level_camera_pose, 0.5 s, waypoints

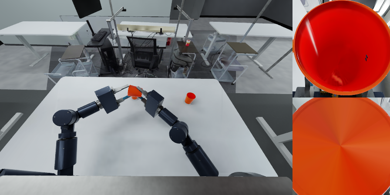R -44 446 394, -71 -8 70, -9 100 2, 57. L -109 444 395, 82 1 57, 0 -100 1, 82. Base. Head 0 52. Camera 675, 0 78 62, 100 -1 0
R489612349429492570491600502057 L473611349582501557500400501082 B500500500 E500500

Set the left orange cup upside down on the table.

R486620347420509560520597512016 L456610344582500557501400500081 E500499
